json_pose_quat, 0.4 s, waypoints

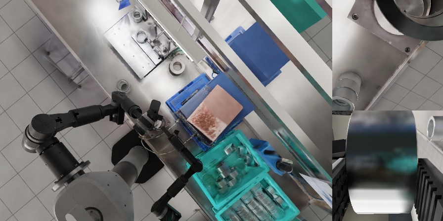R 411 75 243, -3 100 1, 0 1 -100, 35. L 408 171 288, -5 6 -100, -84 -54 1, 79. Camera 447 102 1491, 3 3 -100, 77 -64 0
{"right": {"position": [0.411, 0.075, 0.243], "rotation": [0.710, -0.704, -0.008, 0.010], "gripper": 0.035}, "left": {"position": [0.408, 0.171, 0.288], "rotation": [0.016, -0.877, 0.479, 0.036], "gripper": 0.079}}

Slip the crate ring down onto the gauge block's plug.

{"right": {"position": [0.409, 0.076, 0.244], "rotation": [0.708, -0.706, -0.009, 0.012], "gripper": 0.000}, "left": {"position": [0.411, 0.118, 0.291], "rotation": [0.021, -0.864, 0.502, 0.031], "gripper": 0.080}}
